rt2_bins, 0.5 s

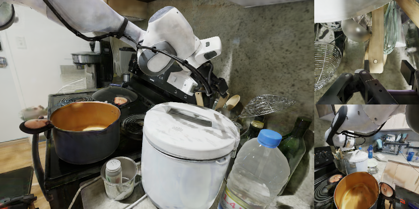R 842 -80 282, 75 -14 -65, 18 98 0, 54. Camera 348 -409 439, 52 76 -39, 84 -53 9

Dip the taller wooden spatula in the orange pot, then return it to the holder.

0 81 137 158 128 128 128 99
